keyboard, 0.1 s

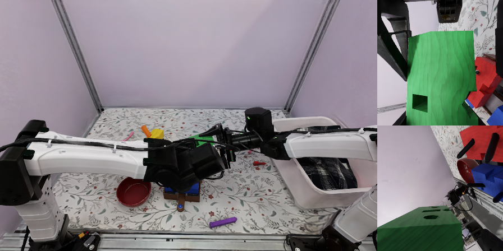R 53 441 406, -97 23 -2, 22 86 -46, 93. L -2 429 392, 11 44 89, 19 87 -45, 60. Camera 649, 0 64 77, 100 1 0

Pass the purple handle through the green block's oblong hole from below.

R> a1 f1 L> x41
